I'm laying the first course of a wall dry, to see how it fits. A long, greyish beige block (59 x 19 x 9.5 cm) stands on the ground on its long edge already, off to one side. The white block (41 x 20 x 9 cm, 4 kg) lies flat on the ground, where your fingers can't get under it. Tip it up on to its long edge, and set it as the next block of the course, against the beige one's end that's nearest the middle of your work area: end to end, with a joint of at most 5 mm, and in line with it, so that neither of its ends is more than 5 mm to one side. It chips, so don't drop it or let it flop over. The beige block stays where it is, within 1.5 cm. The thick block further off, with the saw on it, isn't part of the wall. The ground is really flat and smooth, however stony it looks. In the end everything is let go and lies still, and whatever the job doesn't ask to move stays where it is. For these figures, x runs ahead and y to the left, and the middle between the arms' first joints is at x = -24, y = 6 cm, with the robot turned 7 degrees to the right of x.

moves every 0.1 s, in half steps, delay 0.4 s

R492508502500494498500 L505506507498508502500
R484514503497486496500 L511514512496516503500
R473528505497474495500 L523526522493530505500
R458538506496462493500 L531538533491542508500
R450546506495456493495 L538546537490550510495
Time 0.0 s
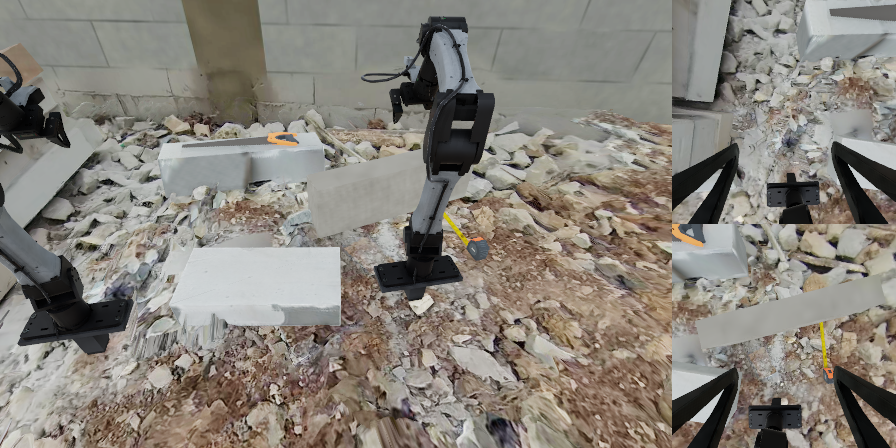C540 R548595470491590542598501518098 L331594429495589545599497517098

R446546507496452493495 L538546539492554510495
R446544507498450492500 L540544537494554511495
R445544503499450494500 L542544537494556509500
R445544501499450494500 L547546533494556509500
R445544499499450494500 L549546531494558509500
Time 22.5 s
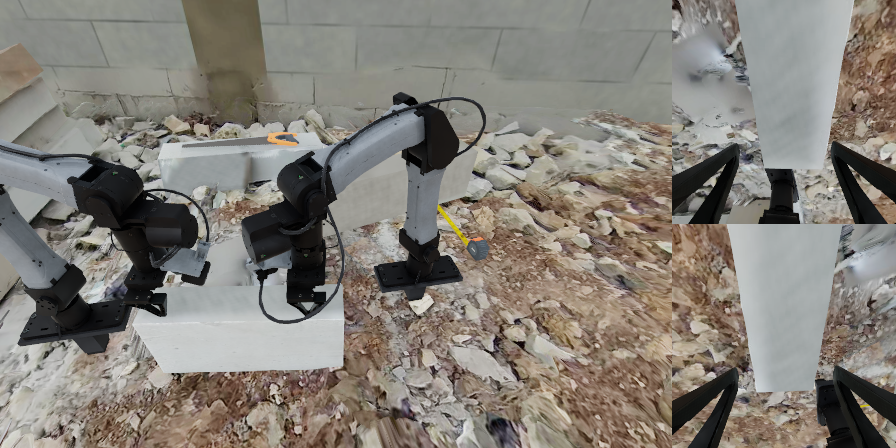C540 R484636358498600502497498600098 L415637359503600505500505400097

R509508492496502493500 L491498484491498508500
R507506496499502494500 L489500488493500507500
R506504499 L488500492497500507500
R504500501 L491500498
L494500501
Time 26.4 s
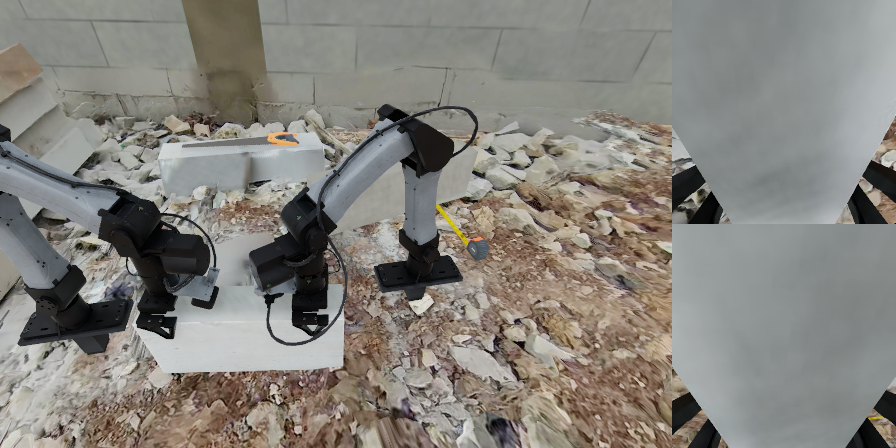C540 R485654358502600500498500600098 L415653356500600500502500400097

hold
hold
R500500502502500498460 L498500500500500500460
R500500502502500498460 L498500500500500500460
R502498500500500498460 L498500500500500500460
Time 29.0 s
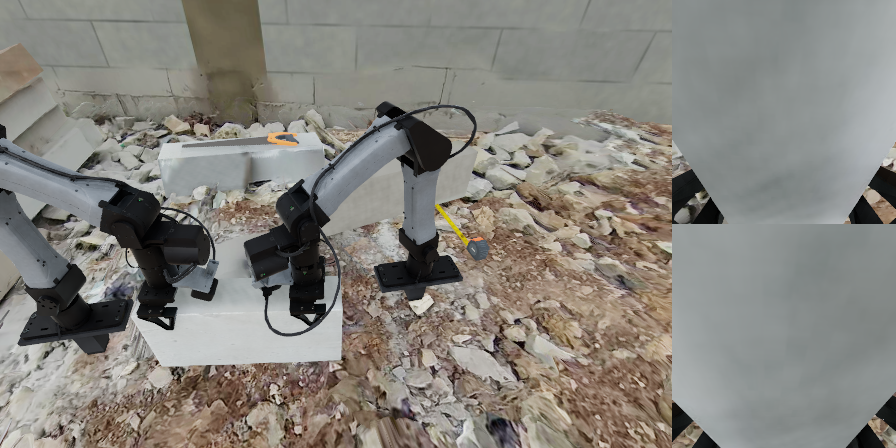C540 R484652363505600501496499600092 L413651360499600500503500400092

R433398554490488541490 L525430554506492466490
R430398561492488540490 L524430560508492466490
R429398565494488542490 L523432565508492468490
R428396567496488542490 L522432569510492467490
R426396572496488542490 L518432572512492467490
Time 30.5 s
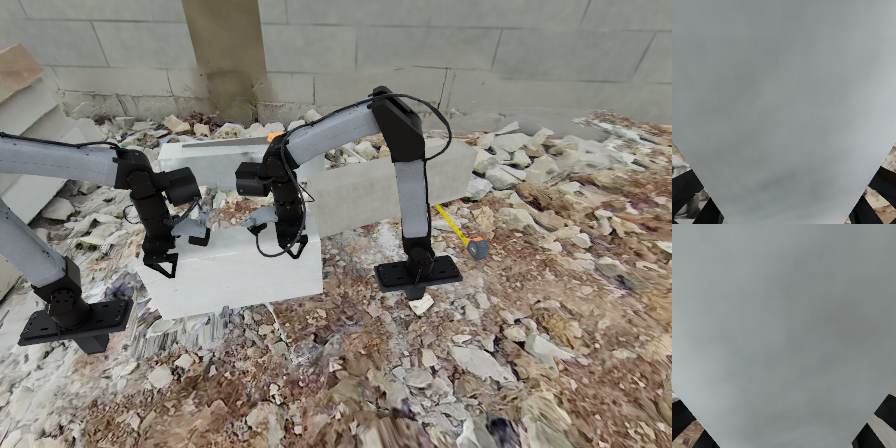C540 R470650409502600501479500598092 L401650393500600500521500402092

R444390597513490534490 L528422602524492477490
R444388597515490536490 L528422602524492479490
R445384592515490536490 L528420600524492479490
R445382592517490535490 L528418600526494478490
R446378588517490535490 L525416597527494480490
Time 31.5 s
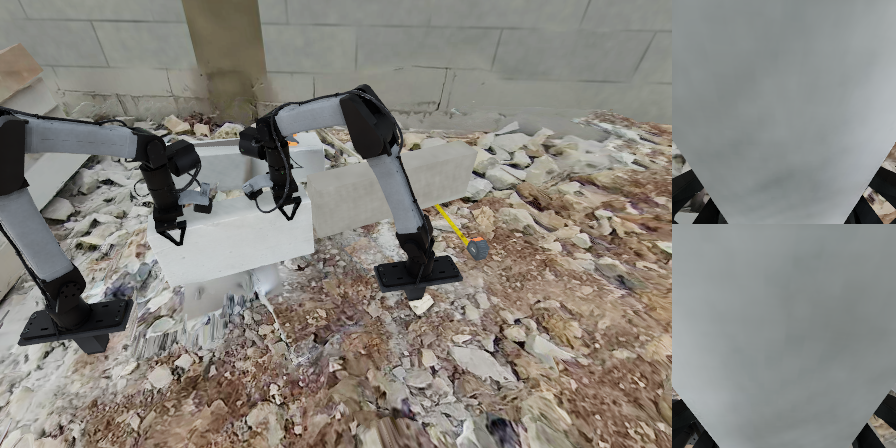C540 R462649444502600501465500594092 L396649419500600500534500406092

R467372560519494535490 L538408578529498480490
R470370555521496535490 L539406574529498480490
R472370546521496535490 L542404569529498480490
R476370542521498533490 L543404563529500480490
R476372533521498535490 L544404557529500480490
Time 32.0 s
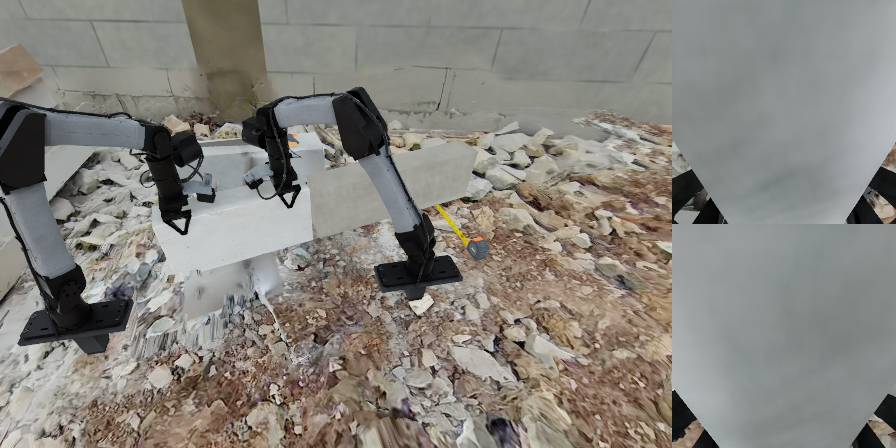C540 R460649456501600501461499592092 L395649428500600501538501408092

R477374529521498533490 L545404552529500480490
R478374525521498533490 L546404548529500480490
R480376522521498533490 L546402546529500480490
R480376520521498533490 L546402546529500480490
R479376518521500533490 L545402544529500480490
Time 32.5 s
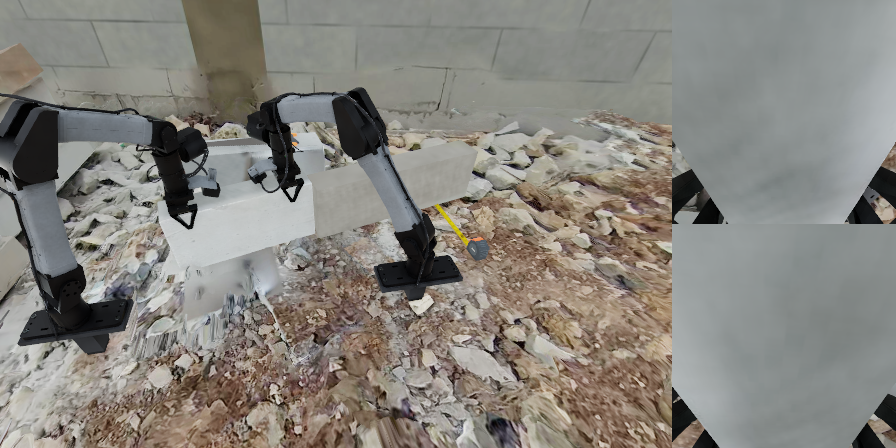C540 R462648462502600502460499592092 L397649433501600501539501408092

R479376516521500533490 L543402542529500480490
R478376514521500533490 L543402540529500480490
R483380516520500531490 L547402544530502478490
R487384517522502528490 L552402547532502475490
R491388518522502526490 L557404552533502473490
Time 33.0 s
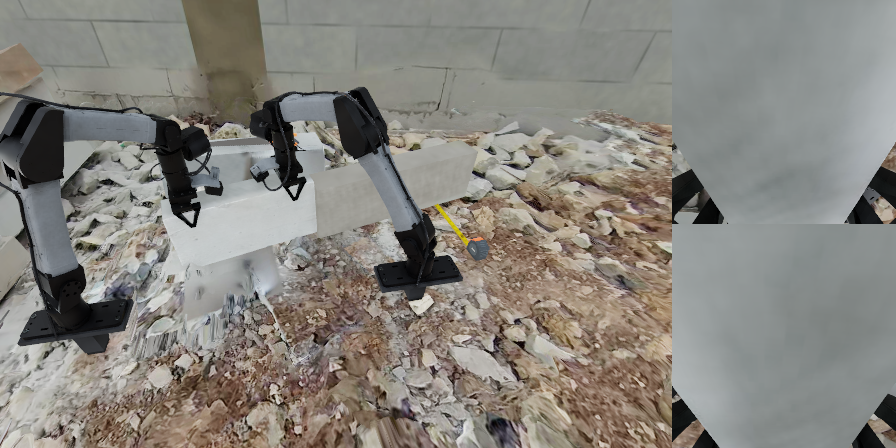C540 R463648463502600502460499591092 L398649434501600501540501408092

R496392519523504524490 L560406553535502471490
R494392520523504524490 L560406553535502471490
R491394518523504524490 L557406552535502473490
R491396518523504524490 L557410552535502473490
R491400516521502522490 L555414550533502473490
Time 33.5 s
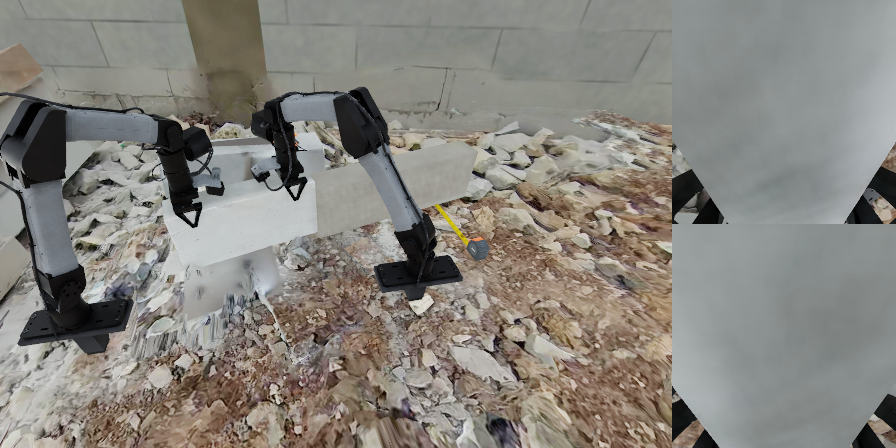C540 R464649464502600501459500591092 L399650435501600500540500408092

R493404516520504520490 L554418548533502473490
R493408514520504520490 L552422547531502473490
R494418513518504517490 L549430543530502476490
R496428511515502515490 L549438541528504476490
R500434508513502512490 L546442538524502479490
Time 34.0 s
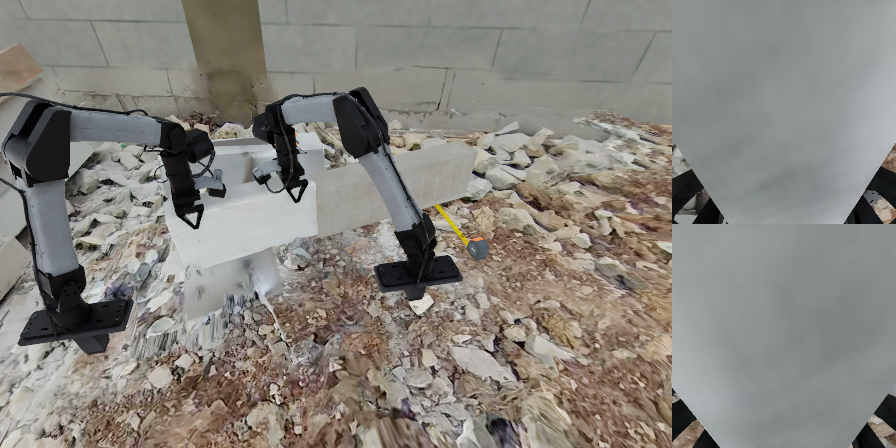C540 R464651464502600501459500591092 L400651435500600500540500408092

R504448507512502508490 L543452534521502482490
R503462504507502505490 L536464526517502484490
R502474498505502503490 L526474519512502489490
R501490494500500502490 L516488507507502495490
R499508486498500498490 L505504497502500500490
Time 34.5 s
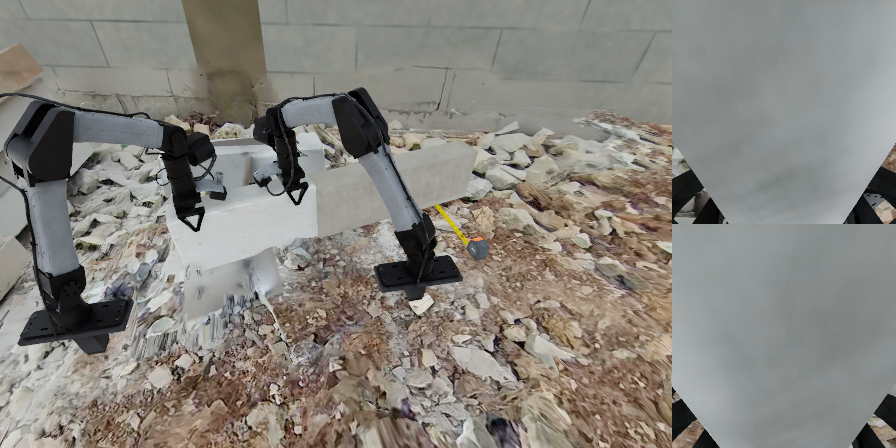C540 R464654464501600500459501591092 L400653435500600499540499408092

R500506488 L506504499
R500506488 L506502499
R502506489 L506502499
R502506491 L506502499
R502506491 L506502499
R502506491 L506502499
R502506489 L506502499
R502506491 L506502499
R502506491 L506502499
R502506491 L506502499
R500506490 L506502499
R500506490 L506502499
R500506490 L506502499
R502506491498500498514 L506502499502500500514
R502506491498500498507 L506502499502500500507
R502506491498500498507 L506502499502500500507
R500504490 L507496505
R499502494 L505492505
R499500496 L503492504
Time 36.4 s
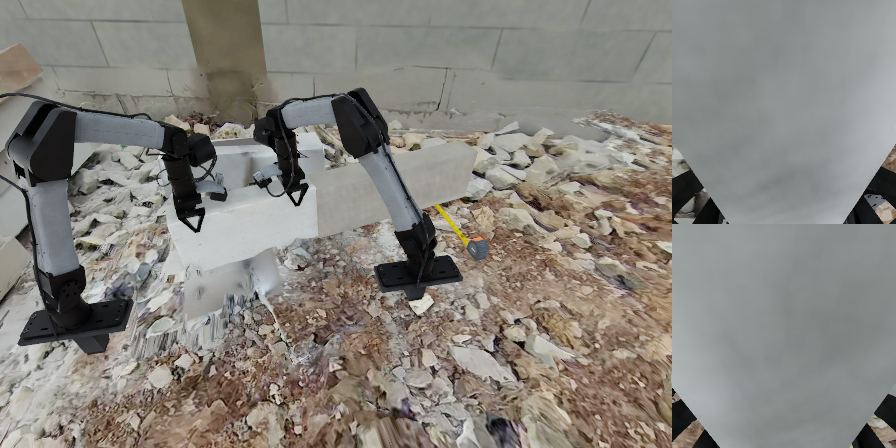C540 R464654464502600500460501591095 L400654434499600499540499408094

R494500501 L501492504
R491500506500498502500 L499494504500498498500
R491492506 L499486504
R491480506 L499478504
R491458506 L500462502
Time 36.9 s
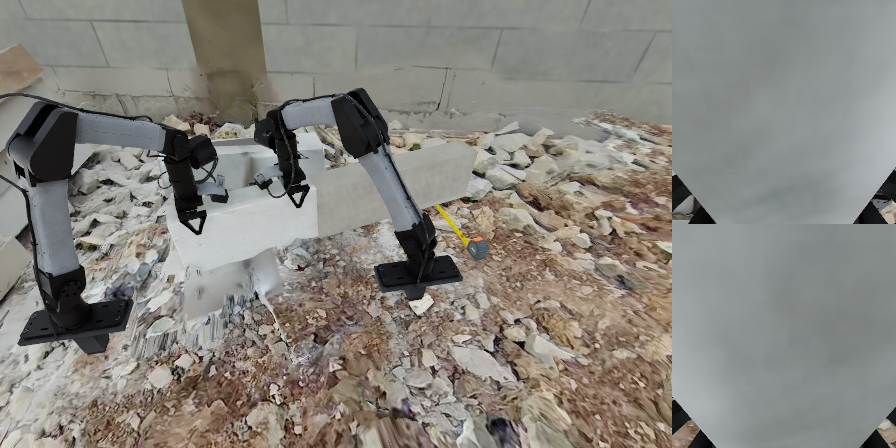C540 R465655463503600499460502591098 L400655434500600500540500408097

R493444504 L498450498
R496428501 L495434495
R500418498 L493422493
R500424500 L492426491
R500436500 L490434490
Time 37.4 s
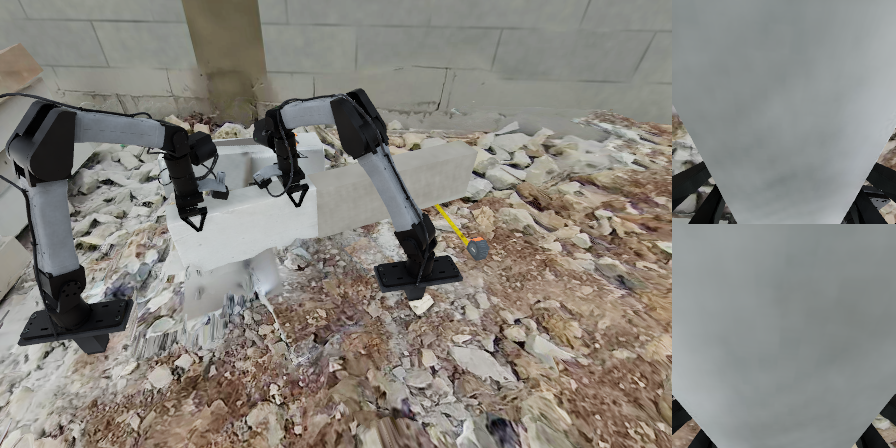C540 R464653464502600499460502591098 L401652436500600501540500408097

R502450500 L490442490
R505458497 L488448490
R507472495 L490460490
R507482496 L487476488
R505490497 L487484488
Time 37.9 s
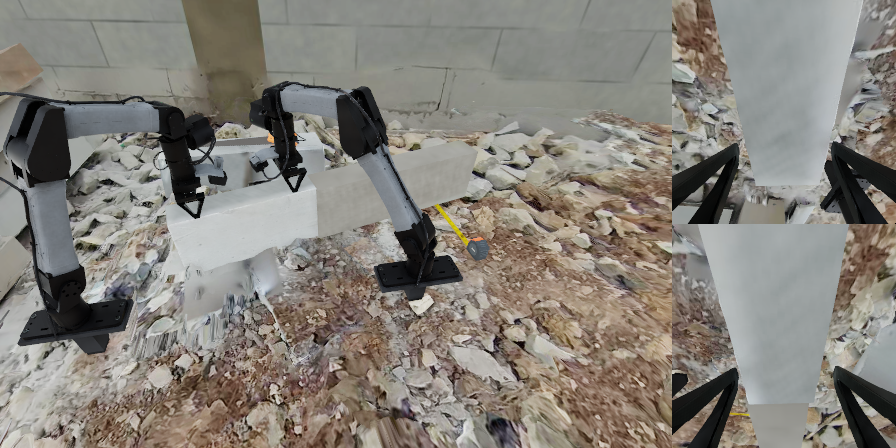C540 R463640464500600500460500591098 L402641436501600500540500408097

R502492500 L490486492
R500492502 L493486493
R498490502 L493486495
R498492502 L493488497
R498494502 L496490499
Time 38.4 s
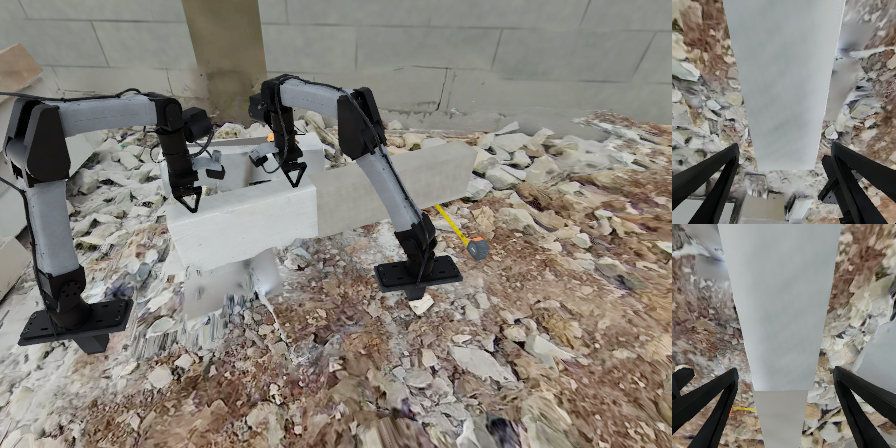C540 R464637464502600499460502591098 L402637436500600500540499408097

L496494501
hold
hold
hold
hold
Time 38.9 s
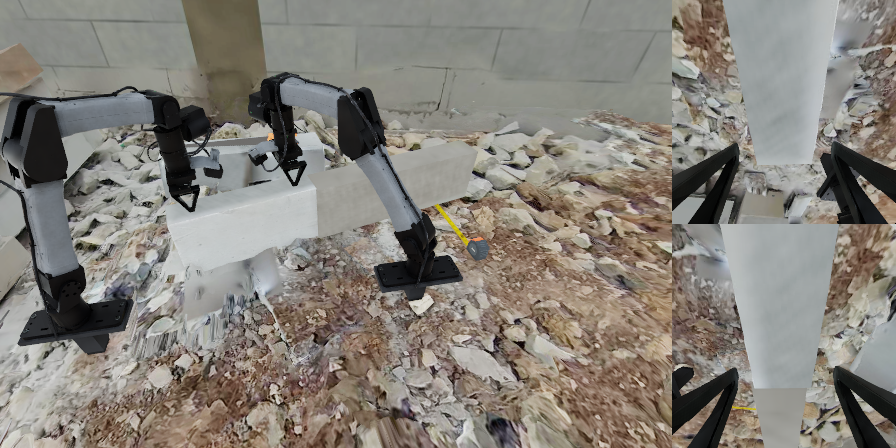C540 R463636464501600499459501591098 L401636435500600499540499408097

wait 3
R501498504500508500500
R502498508500516500500
R501498516502532502489
R504498520503544504489
R505498524501554504486
R504496530503558505492
R502496532503560505488
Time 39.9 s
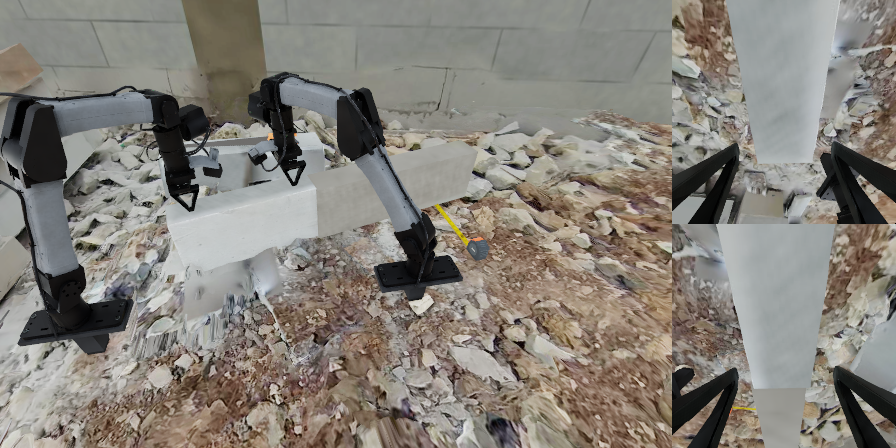C540 R463636464501600500461501592096 L400635435500600500540499408097

R504496530503560505492
R502498530502562508487
R504498532502562508491
R503498534502562508486
R499498535504562507490
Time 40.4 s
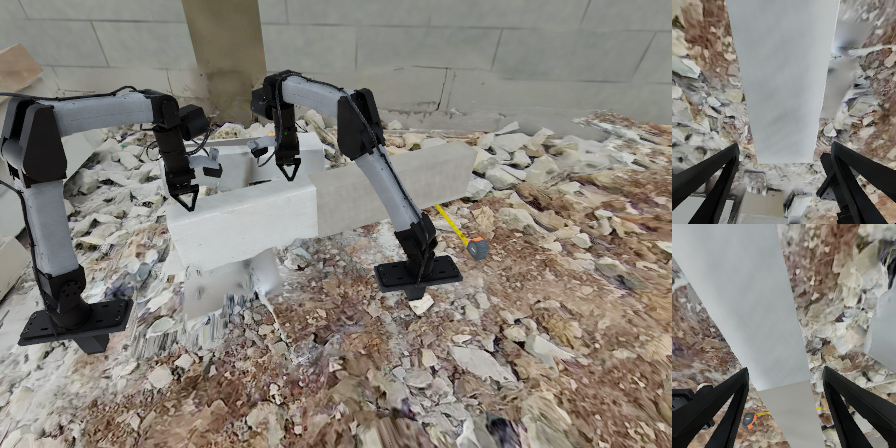C540 R463635468500600501489499599074 L400635435500600500540499408097

R501500535502562508484
R502500532502562508489
R505502534502562508483
R505504534502562508488
R505508536502562508484
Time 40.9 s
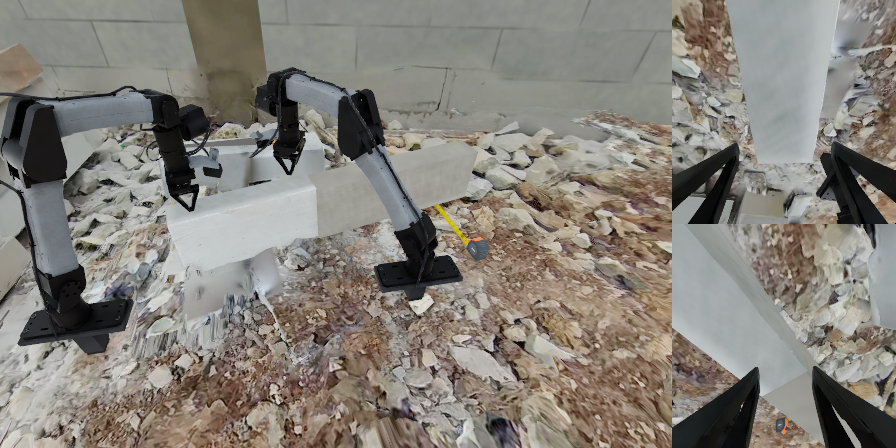C540 R464635474498600502523498597052 L400635435500600500540499408097

R505512538502562508489
R506516540502562508494
R506516542502562508500
R507520544502562510500
R505522546502562510500
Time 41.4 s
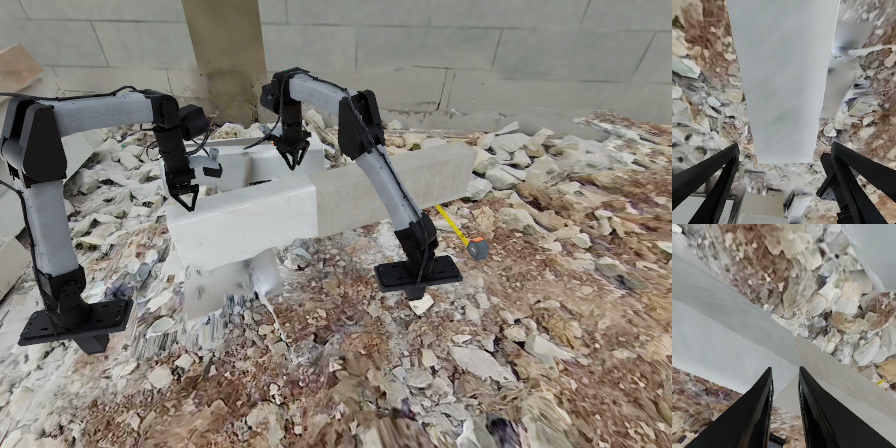C540 R466636478497600503555499583025 L400635435500600500540499408097

R505532544502560508500
R506546542499558504500
R503554528496542501500
R503552516494528499500
R501538506496516499500
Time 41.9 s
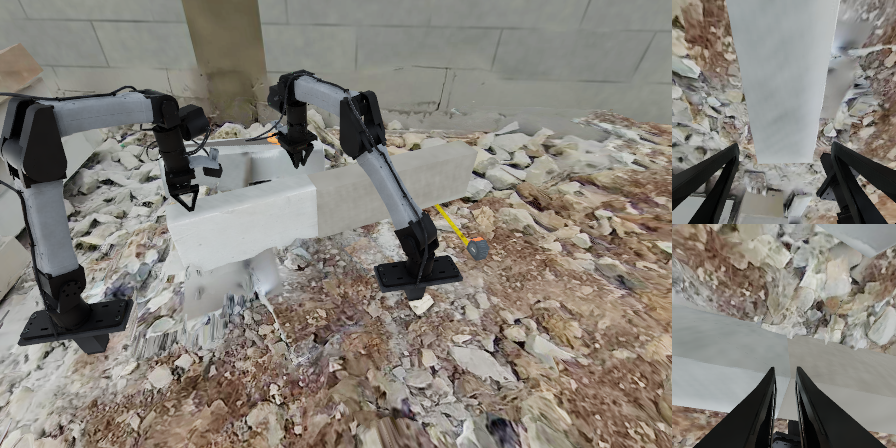C540 R469640485497600504580500559022 L400635435500600500540499408097

R500532502496510499500
R502528502496508499500
R502530500496506499500
R502532500495506497500
R502528500496504499500
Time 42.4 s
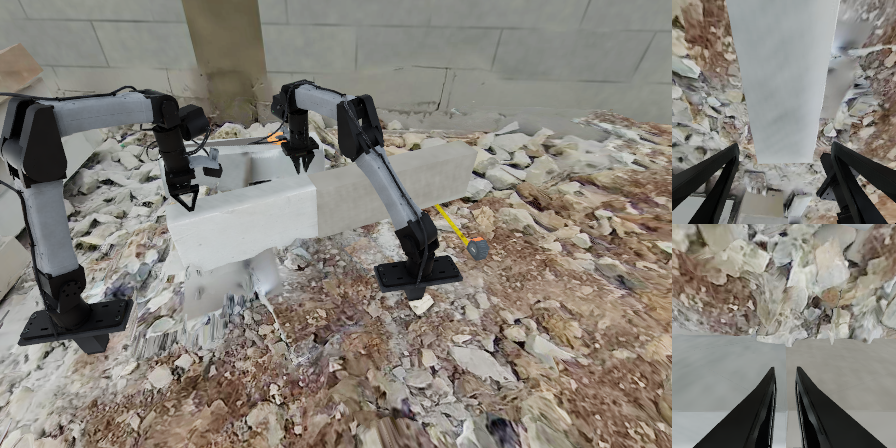C540 R470647488498600502590501543022 L400635435500600500540499408097

R500526500496504499500
R502524498
R502522498498504498500
R502518498
R498508502
